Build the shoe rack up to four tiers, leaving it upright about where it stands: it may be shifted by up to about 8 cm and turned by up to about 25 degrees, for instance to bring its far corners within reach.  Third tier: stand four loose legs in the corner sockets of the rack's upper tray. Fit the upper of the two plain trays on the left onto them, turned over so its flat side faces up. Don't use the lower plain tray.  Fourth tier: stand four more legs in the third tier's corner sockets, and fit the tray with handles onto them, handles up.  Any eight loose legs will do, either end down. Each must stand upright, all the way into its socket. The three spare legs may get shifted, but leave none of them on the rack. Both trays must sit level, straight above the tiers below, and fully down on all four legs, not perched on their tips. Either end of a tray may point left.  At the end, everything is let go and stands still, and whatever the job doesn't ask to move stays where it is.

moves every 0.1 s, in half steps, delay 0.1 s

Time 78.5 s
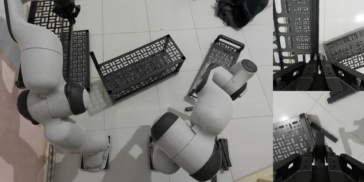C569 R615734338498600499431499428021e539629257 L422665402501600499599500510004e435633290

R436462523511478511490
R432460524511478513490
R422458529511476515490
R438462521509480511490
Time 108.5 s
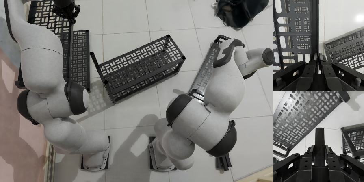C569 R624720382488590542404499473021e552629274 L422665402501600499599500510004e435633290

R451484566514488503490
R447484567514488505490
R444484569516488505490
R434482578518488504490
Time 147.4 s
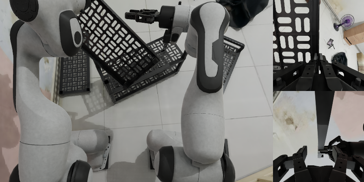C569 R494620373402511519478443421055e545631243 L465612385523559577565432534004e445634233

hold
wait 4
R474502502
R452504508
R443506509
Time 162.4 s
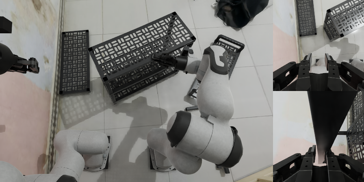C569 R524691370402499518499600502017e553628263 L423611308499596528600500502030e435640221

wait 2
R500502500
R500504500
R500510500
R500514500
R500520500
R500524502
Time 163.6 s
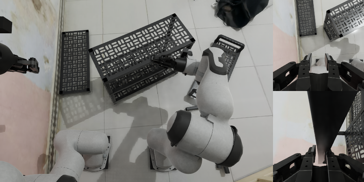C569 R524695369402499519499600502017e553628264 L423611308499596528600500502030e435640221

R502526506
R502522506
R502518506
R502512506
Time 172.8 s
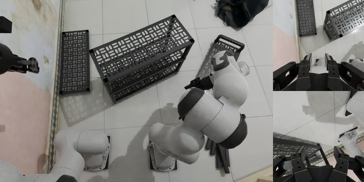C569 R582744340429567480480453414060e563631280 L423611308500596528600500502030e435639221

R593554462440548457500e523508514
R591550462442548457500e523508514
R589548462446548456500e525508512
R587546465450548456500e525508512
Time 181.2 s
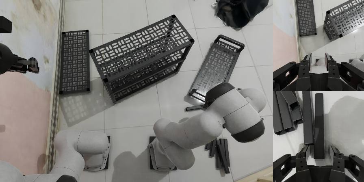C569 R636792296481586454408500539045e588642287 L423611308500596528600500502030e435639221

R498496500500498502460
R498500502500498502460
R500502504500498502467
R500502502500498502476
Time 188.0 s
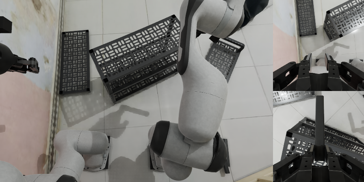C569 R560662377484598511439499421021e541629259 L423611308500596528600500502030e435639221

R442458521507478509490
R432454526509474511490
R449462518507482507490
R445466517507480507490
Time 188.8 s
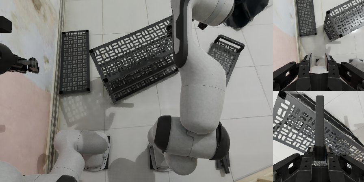C569 R539654385469594512460498408021e544628265 L423611308500596528600500502030e435639221

R437470515505478510490
R425466516505474512490
R443472513505482510490
R441472511505480510490
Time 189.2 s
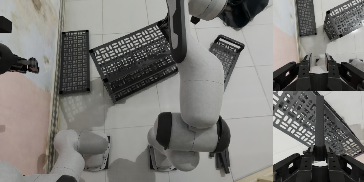C569 R528651388462592510472499404021e545628269 L423611308500596528600500502030e435639221

R435472509503478510490
R425470510503474512490
R442476507503482508490
R438478507503480510490
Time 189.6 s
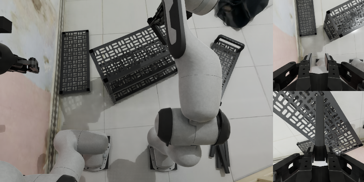C569 R517648390455589506484499401021e545629273 L423611308500596528600500502030e435639221

R434480503501478510490
R422478502501474512490
R440482503501482510490
R436482503501480510490
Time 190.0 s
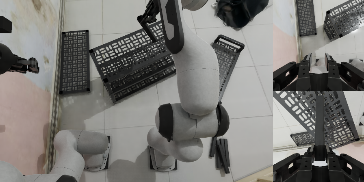C569 R505647391449586501496498400021e546629278 L423611308500596528600500502030e435639221

R432482502501478510490
R420480501501474512490
R438482501501482510490
R436484499501482510490
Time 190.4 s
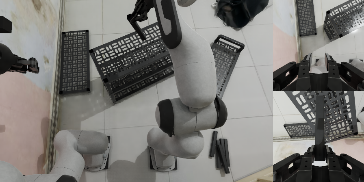C569 R493646391443582494508499400021e546630283 L423611308500596528600500502030e435639221

R434484497499480510490
R421482495499476510490
R439484495499482508490
R435488493499482508490
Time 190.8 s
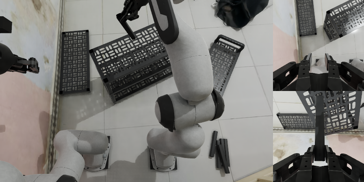C569 R482645391439578487519499402021e545632289 L423611308500596528600500502030e435639221

R431488490499482508490
R420488485499480510490
R437490485499484506490
R433490486499484506490
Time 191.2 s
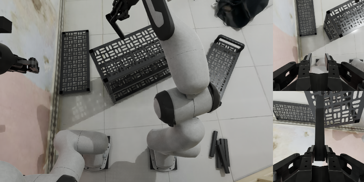C569 R471645389436574480529499404021e544634294 L423611308500596528600500502030e435639221

R429490486497482506490
R418490483497480508490
R435492487497484506490
R439494489497486506490
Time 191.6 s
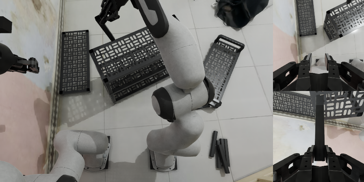C569 R459645386436571472539499408021e542636299 L423611308500596528600500502030e435639221

R445494491497488506490
R449492490499488506490
R453492490498490504490
R459492491498492504490
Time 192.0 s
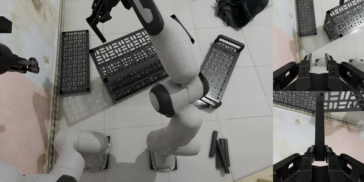C569 R451645385435568466545499411021e541639304 L423611308500596528600500502030e435639221

R471492494
R484498497
R490504499502500498490
R494508497
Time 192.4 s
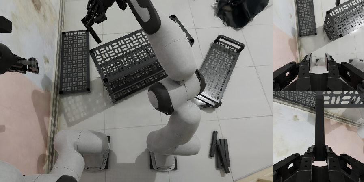C569 R447646384435566463548499412021e539641307 L423611308500596528600500502030e435639221

R492510497502500498490
R492514497
R492518497
R494514497
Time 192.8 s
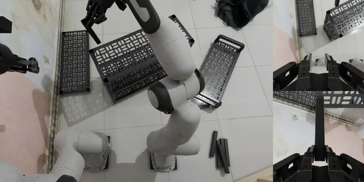C569 R447648384435566462550499413021e539641307 L423611308500596528600500502030e435639221

R494510497
R494504497
R494502499
R496500498504504498490
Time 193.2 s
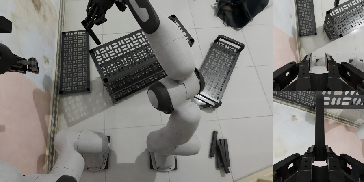C569 R447649384435566461550499413021e539641307 L423611308500596528600500502030e435639221

R496502498504504498490
R496502496
R500502496
R502500496
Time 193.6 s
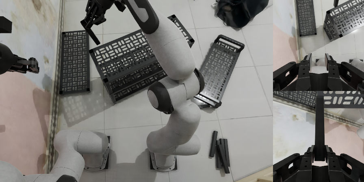C569 R446649384435566463549500413021e539641307 L423611308500596528600500502030e435639221

R504500496
R506502498
R506504501
R506504503
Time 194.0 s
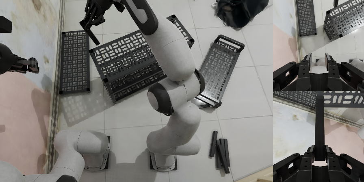C569 R445648383435567463549500413021e539640306 L423611308500596528600500502030e435639221

R506504505
R504502504
hold
hold
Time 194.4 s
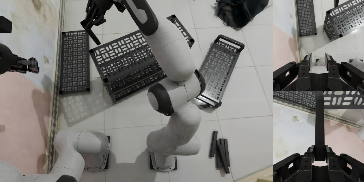C569 R446649384435567464548500412021e539640305 L423611308500596528600500502030e435639221

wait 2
R491506493495500510490
R483514487490500519490
R476518482484500527490
R476522482484500527490
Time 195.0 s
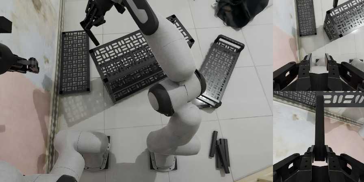C569 R444650383431562462548499413021e540639304 L423611308500596528600500502030e435639221

R480518482486500525490
R485516483492500519490
R489512485495500512490
R491510487497500510490
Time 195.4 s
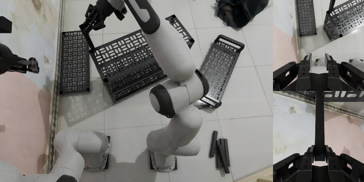C569 R443654382427554458549498413021e541638303 L423611308500596528600500502030e435639221

R491508489499500508490
R491508491499500508490
R491502493499500508490
R491496493499500508490
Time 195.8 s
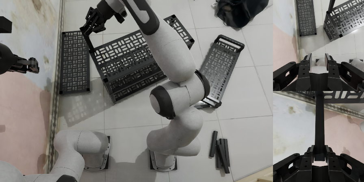C569 R442657381426553458549499413021e541637301 L423611308500596528600500502030e435639221

R492492495499500508490
R492492495499500506490
R492492495499500506490
R492492495499500506490
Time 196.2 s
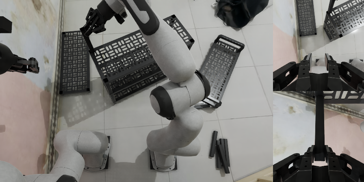C569 R442657381426552458549499413021e541637301 L423611308500596528600500502030e435639221

R494492497
R498494498
R500496498
hold
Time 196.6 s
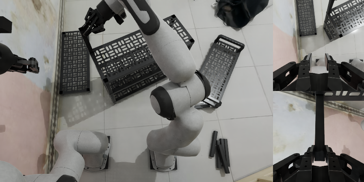C569 R441656380424550458549500413021e541637301 L423611308500596528600500502030e435639221

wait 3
R500502502
hold
R500504502
R500508502
R500512502
R500516500
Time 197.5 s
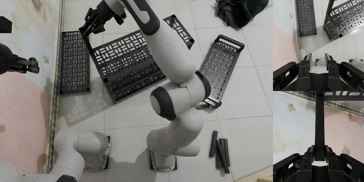C569 R441657380424550458549500413021e542637300 L423611308500596528600500502030e435639221

R500520500
R500522500
R500518500
R500516498
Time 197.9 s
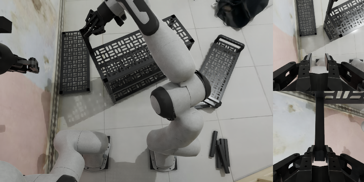C569 R441660381424550458549500413021e542637300 L423611308500596528600500502030e435639221

R500516498
R500512498
R500512498
R500512498
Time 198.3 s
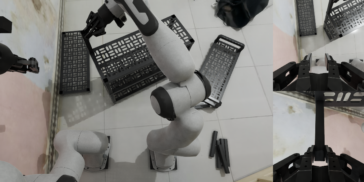C569 R441662381424550458549500413021e542637300 L423611308500596528600500502030e435639221

R500512498
R500512498
R500512498
R500512498
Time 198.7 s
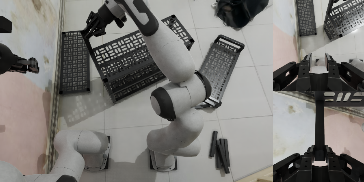C569 R441662380424550458548500413021e542637300 L423611308500596528600500502030e435639221

R500512498
R500512498
R500512500
R500512500
R500506500
R500500500
R500500500500500500529
R500500500500500500529
R500500500500500500529
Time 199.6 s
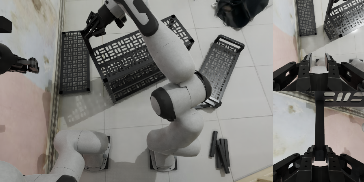C569 R441662380424550458548500413029e542636300 L423611308500596528600500502030e435639221

R500496500500500500521
R500490502500500500513
R500490502500500500505
R500490502
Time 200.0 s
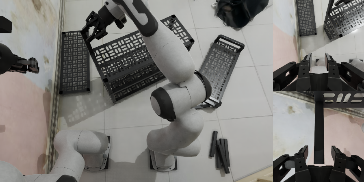C569 R441663380424550458549500413050e542636299 L423611308500596528600500502030e435639221

R500490502
R500492502
R500494502
hold
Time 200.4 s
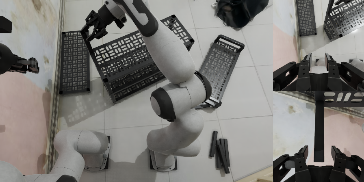C569 R441662380424550458548501412050e542636299 L423611308500596528600500502030e435639221

hold
hold
R532470517
R561440535
R588438541500502498500
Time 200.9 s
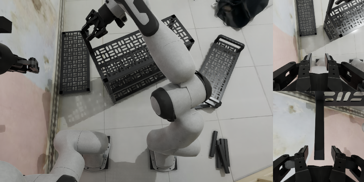C569 R444659381424549458548500412050e543636300 L423611308500596528600500502030e435639221

R600452544501504494500
R594474538501506492500
R591498529503508488500
R588512523503510486500
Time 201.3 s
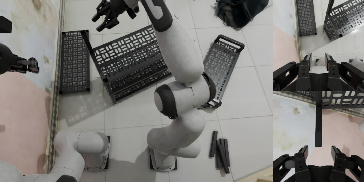C569 R458651388423551463544501410050e546637300 L423611308500596528600500502030e435639221

R592522516505512484500
R573518506505510486500
R576520502505510486500
R580524499505512484500
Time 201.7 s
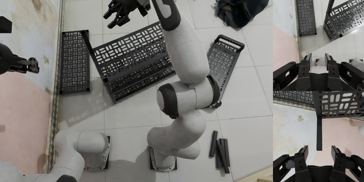C569 R470652392423555468538500408050e548636299 L423611308500596528600500502030e435639221

R592530500507512483500
R576528498505510486500
R580528495507510485500
R586530495507510485500
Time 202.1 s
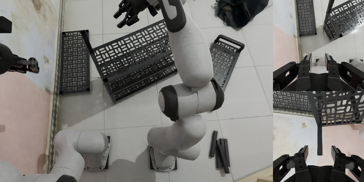C569 R481654394424560474531499405050e549634295 L423611308500596528600500502030e435639221

R596532496509512483500
R578528494507508485500
R579528489507510485500
R583530485505510484500
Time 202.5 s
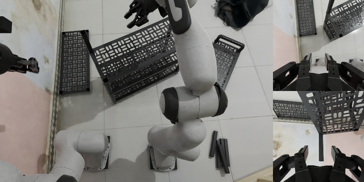C569 R492656396427565480525499403050e550633292 L423611308500596528600500502030e435639221

R595534484506514481500
R577530484505510486500
R579530479505512486500
R582534477505512484500
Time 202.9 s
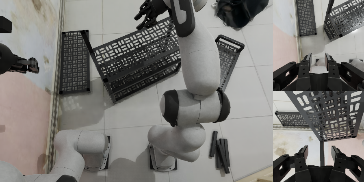C569 R505659396430570486517498401050e550631287 L423611308500596528600500502030e435639221

R592538476506514479500
R574532478507512483500
R577530480507514483500
R581532479507516483500
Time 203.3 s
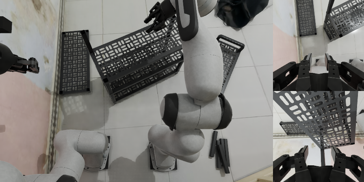C569 R515662394434575491510497401050e550630283 L423611308500596528600500502030e435639221

R593536480506516479500
R575532482507512483500
R578532477507512483500
R580534475507514483500
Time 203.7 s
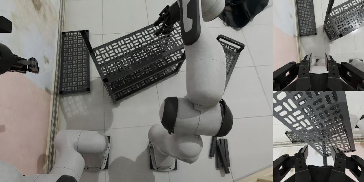C569 R527665393439579496502497400050e549629279 L423611308500596528600500502030e435639221

R592538472506516479500
R572532474505512484500
R574532468505512484500
R575534466505514484500
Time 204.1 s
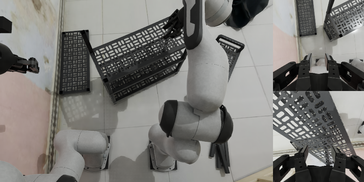C569 R538669391445584501494497400050e548629275 L423611308500596528600500502030e435639221

R587540461502516480500
R569532464503512484500
R571534462503512484500
R575534460503514484500
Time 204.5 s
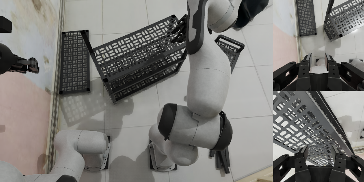C569 R548673388452587504485497401050e546628271 L423611308500596528600500502030e435639221

R585540455502516480500
R569532460503512484500
R569534458501514484500
R571534456501514482500
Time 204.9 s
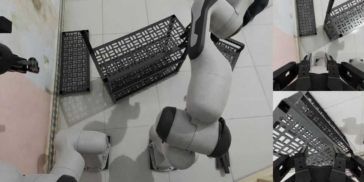C569 R559677384459591507477497403050e545628267 L423611308500596528600500502030e435639221

R582540451500516480500
R565532458501514484500
R564534453499514486500
R566536448499516484500
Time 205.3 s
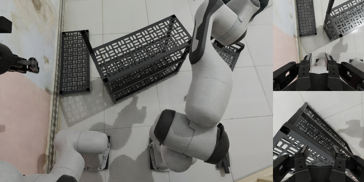C569 R569681379466594509470498405050e543628264 L423611308500596528600500502030e435639221

R573540442497518482500
R558532451497514484500
R558534447497516484500
R560536445497516484500
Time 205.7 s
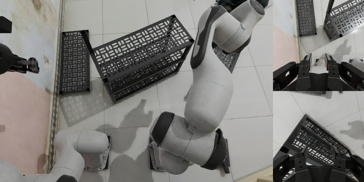C569 R579686373473596509463498407050e541628262 L423611308500596528600500502030e435639221

R569540438497518482500
R554534447497514486500
R556534445497516484500
R557536443497516484500
